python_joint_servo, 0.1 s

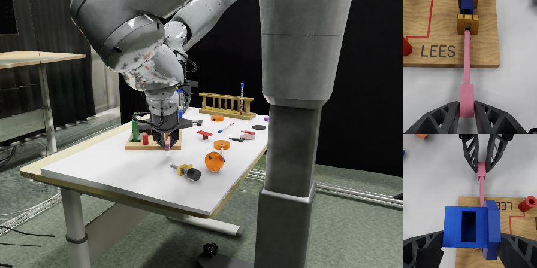R joints -5 -48 -38 -71 36 -22 52, 393 -186 106, -22 45 -86, 89 45 1, 48. L joints 41 -62 6 -90 -61 37 11, 350 -61 34, 22 -44 -87, -89 -46 1, 12. Camera -139 736 389, 41 -85 -32, -90 -43 0
right.servo_j([-0.095, -0.839, -0.664, -1.236, 0.621, -0.380, 0.911])
right.gripper.move(0.048)
left.servo_j([0.716, -1.082, 0.097, -1.578, -1.056, 0.654, 0.195])
left.gripper.move(0.012)

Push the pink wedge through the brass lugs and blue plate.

right.servo_j([-0.107, -0.847, -0.665, -1.223, 0.618, -0.388, 0.907])
right.gripper.move(0.003)
left.gripper.move(0.000)
